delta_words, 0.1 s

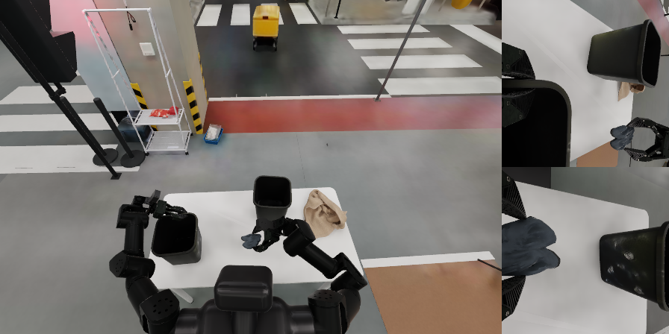R -8 1097 428, -64 77 2, -1 -3 100, 69. L -370 1083 568, 84 54 4, 10 -8 -99, 10. Camera 1299, -1 77 64, 100 2 0

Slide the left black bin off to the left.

R left 8 up 8 away 9 tipaway 2 ccw 1 tipleft 3 close 40 L left 7 down 1 away 2 ccw 1 open 39
